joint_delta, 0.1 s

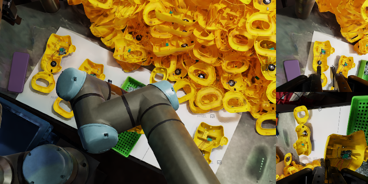R joints 142 -83 113 -102 -124 52, 272 79 150, 28 -54 -79, -1 82 -57, 4. L joints 133 -92 106 -99 -110 205, 301 572 241, 18 -31 -93, 29 -89 35, 21. Camera 73 5 998, 27 16 -95, 50 -86 0

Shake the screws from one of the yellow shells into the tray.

R523606369705479599496 L500500500500500500499
